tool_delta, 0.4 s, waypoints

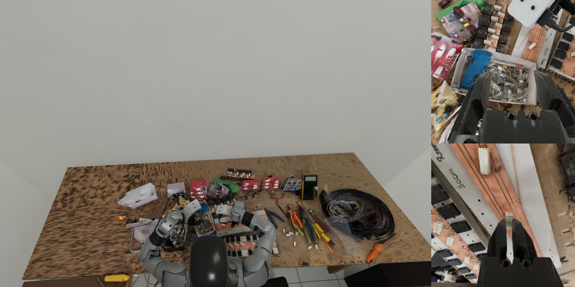R 91 1084 417, 1 100 -3, 27 3 96, 7. L -97 979 410, 64 67 37, 52 -2 -85, 54. Camera 1134, -1 74 68, 100 2 0

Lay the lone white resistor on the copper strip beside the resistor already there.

R503504501498501499493 L500500500500500500501
